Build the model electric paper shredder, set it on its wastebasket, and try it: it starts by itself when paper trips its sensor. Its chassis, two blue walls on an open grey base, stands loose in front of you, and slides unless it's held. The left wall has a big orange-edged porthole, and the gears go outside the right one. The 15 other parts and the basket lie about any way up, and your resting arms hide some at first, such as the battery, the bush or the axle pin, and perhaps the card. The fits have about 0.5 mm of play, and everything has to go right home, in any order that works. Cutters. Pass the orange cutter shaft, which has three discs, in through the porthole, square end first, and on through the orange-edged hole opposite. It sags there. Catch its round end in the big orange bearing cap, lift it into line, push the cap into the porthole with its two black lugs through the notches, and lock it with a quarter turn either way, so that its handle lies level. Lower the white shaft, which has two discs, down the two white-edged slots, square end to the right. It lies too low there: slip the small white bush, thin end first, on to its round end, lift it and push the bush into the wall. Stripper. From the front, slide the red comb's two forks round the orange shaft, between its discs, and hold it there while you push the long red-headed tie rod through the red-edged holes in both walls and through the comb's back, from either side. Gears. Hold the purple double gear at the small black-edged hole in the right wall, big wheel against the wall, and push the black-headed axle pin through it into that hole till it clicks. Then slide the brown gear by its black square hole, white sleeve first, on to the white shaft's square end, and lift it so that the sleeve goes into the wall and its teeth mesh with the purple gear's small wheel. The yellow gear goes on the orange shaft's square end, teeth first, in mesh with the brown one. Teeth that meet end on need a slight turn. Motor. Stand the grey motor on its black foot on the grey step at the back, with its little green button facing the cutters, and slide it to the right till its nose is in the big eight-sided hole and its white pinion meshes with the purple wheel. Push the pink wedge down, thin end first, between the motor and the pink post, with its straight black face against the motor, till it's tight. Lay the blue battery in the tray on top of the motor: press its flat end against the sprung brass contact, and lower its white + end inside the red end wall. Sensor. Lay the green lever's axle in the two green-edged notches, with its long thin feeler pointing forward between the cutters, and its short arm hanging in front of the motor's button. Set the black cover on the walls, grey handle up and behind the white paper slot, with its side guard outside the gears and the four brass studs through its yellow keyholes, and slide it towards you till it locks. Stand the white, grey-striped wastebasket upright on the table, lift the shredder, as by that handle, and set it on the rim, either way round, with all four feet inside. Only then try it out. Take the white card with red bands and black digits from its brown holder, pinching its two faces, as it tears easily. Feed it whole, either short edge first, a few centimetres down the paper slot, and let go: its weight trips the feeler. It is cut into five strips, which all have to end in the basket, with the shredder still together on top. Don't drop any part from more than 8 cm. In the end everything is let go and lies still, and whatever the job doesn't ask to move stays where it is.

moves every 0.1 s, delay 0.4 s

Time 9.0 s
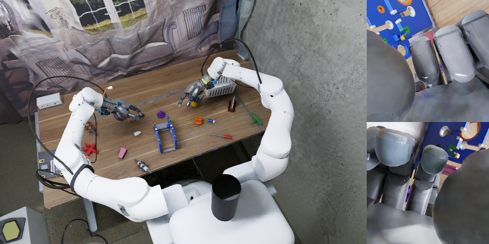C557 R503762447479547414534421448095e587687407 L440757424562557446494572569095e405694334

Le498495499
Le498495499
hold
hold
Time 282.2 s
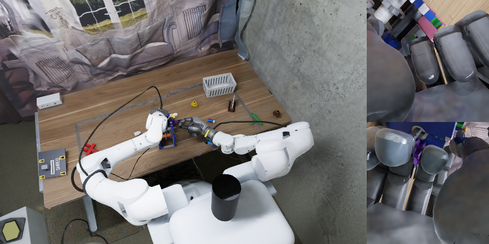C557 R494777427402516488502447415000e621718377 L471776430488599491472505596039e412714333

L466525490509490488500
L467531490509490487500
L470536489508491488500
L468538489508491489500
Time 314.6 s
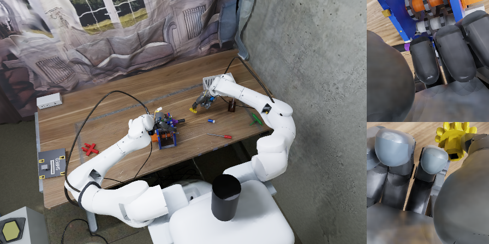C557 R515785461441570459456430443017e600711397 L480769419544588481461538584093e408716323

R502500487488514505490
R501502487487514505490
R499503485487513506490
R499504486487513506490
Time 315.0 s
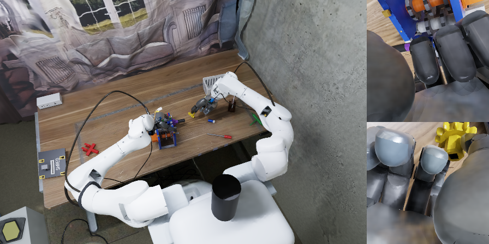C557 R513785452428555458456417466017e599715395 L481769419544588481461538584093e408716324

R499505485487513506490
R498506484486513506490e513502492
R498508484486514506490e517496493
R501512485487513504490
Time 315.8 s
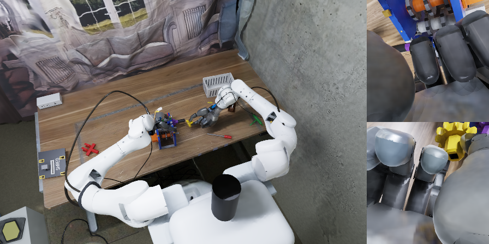C557 R510787437408526472469406517017e605720388 L481769419544588481461538584093e408716324

R497508492493506502490e506498497
R493504494493507503490
R492505493493507503490
R496506495495505502490
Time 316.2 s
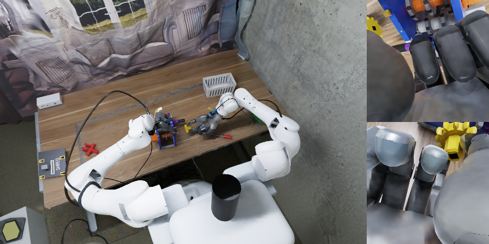C557 R508792430402515483480410538017e609723384 L481769419544588481461538584093e408716324

R496503498498502501490
R494499500
R492498500
R492498501
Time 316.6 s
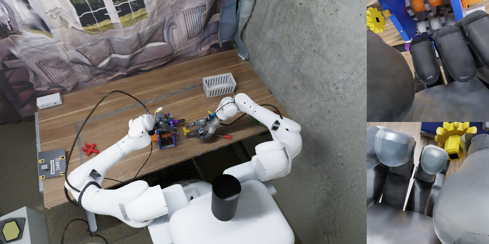C557 R505793428401510489486412546017e610723383 L481769419544588481461538584093e408716324

R491498501
R494498502
R497498502
R499498503
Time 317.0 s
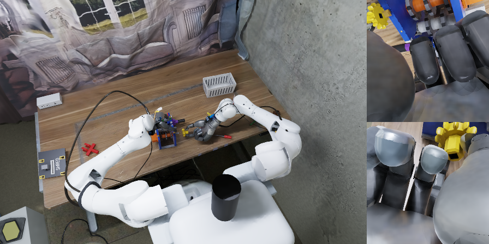C557 R503794427401510490486413547017e609724383 L481769419544588481461538584093e408716324

R499498503e501495503
R500498503
R500498503
R500498502
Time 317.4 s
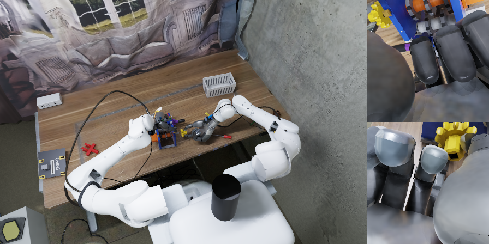C557 R502794426401510490487413547017e609724383 L481769419544588481461538584093e408716324

hold
hold
hold
hold
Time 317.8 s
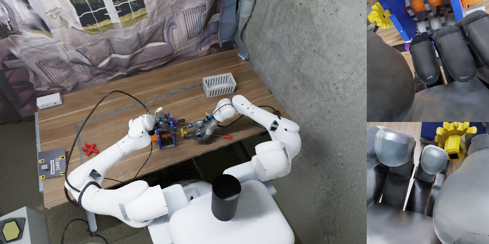C557 R502793427401510490487412546017e609724383 L481769419544588481461538584093e408716324

hold
R498501500496500496490
R497501500492500493490
R497500501495499495490
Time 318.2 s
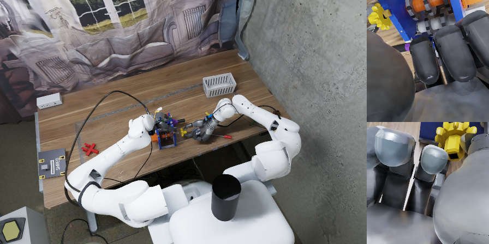C557 R502793427401510490487412546017e608723384 L481769419544588481461538584093e408716324

hold
hold
hold
hold
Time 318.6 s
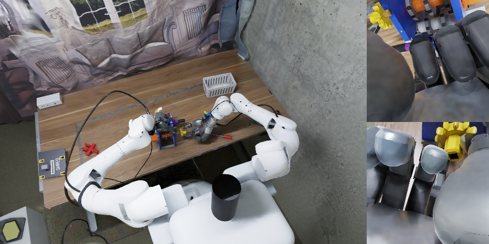C557 R501793427402515489482417552017e606723386 L481769419544588481461538584093e408716324

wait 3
L490499499498495494460
L479497498496490489460
L469496499495486487460
L468496498495485486460
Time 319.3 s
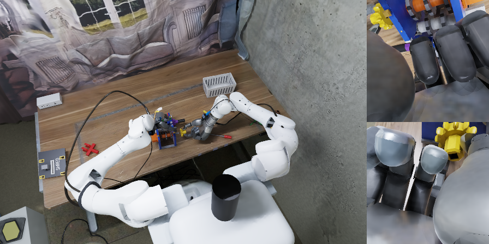C557 R501793427402515489481417552017e605723387 L481769419544588481461538584093e407716322

L470498498495485486462
L471501498494485487486
L473505497494485486500
L474506497494486486500
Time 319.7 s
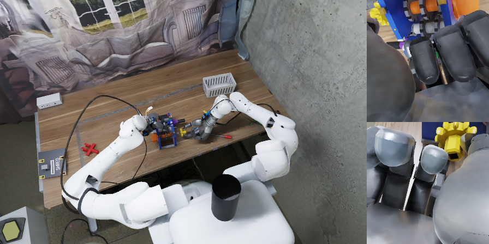C557 R501793427402515489481417552017e605723387 L474767417562577483457550575015e406719315

L474510497494486486500
L476511498494486486500
L478515497494485486500
L480518497494485486500
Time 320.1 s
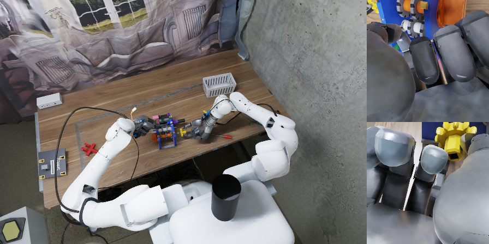C557 R501793427402515489481417552017e605723387 L465767416578562491456565562000e407723307

L481521496494486485500
L483523496494486485500e509513484
L483526497494486485500e510513485
L483529497494486486500
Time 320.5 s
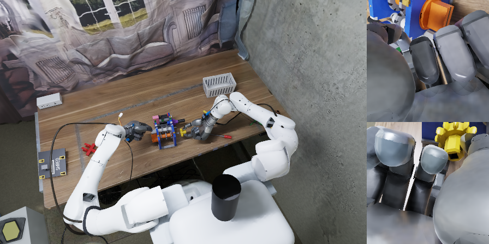C557 R501793427402515489481417552017e605723387 L457771416589546503459577549000e410728300

L487532498494486486500
L492531498494487487500
L496522498496491490500
L498517499497493492500
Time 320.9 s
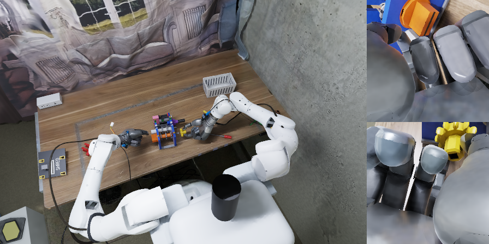C557 R501793427402515489481417552017e605723387 L451780415594528517468588536000e414734295

L499516501498494493500
L500516501498494494500
L500513500498495495500
L500508500498496496500
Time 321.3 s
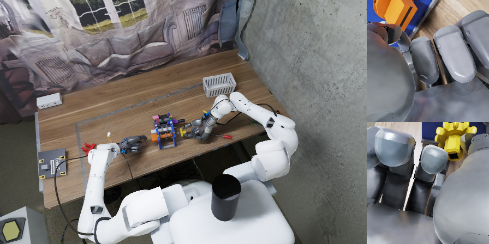C557 R501793427402515489481417552017e605723387 L449789415595516528476593527000e419739293

L501505501499498497500
L504503501
L506503501500498499500
L507504502
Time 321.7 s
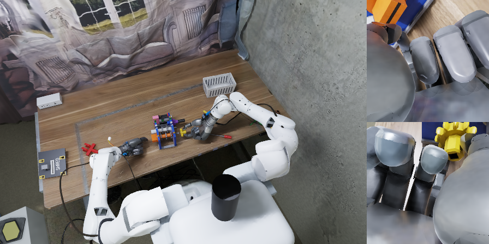C557 R501793427402515489481417552017e605723387 L449794415593510534481596523000e422742293

L507502501499499498500
L503501500
hold
hold
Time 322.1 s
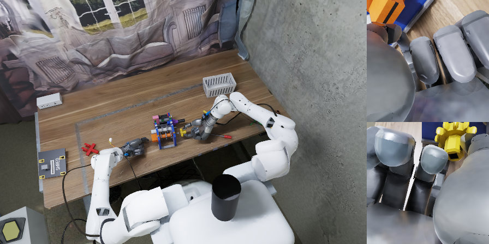C557 R501793427402515489481417552016e605723387 L451795416593509536482596522000e424743293

hold
L502500501
L505499502
L506499502
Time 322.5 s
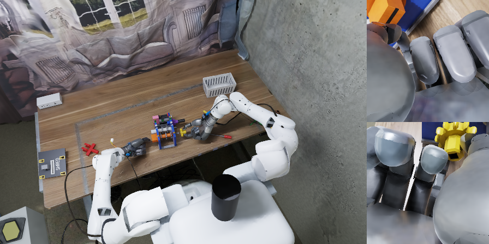C557 R501793427402515489481417552016e605723387 L452795416593508536483596521000e425744293

Re504490504 L506498502
Re504489505 L506499501
L504499501
L503499500
hold
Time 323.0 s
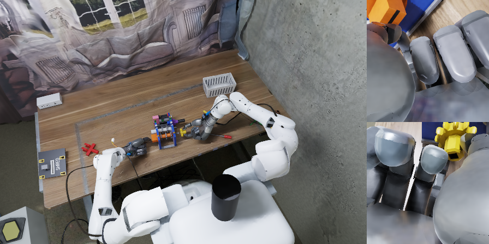C557 R501793427402515489482417552016e605722387 L454795417593508536483596521000e426745293

hold
hold
hold
hold
